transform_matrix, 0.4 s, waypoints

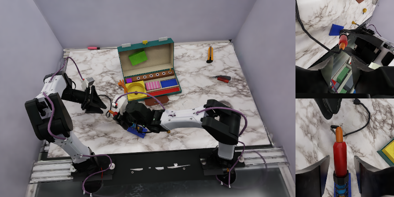R 214 167 95, 41 78 -47, 88 -47 0, 55. L 246 249 141, 1 -82 -57, 15 -56 81, 39. Camera -127 40 890, 48 -1 -88, -5 -100 -2
right matrix: 0.221 0.883 0.413 0.214 0.420 -0.468 0.777 0.167 0.880 0.001 -0.475 0.095; gripper: 0.055
left matrix: 0.988 0.153 0.006 0.246 0.093 -0.563 -0.821 0.249 -0.122 0.812 -0.571 0.141; gripper: 0.039

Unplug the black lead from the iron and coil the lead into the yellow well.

right matrix: 0.221 0.883 0.413 0.214 0.420 -0.468 0.777 0.167 0.880 0.001 -0.475 0.096; gripper: 0.000
left matrix: 0.988 0.154 0.031 0.253 0.113 -0.559 -0.822 0.227 -0.109 0.815 -0.569 0.124; gripper: 0.040
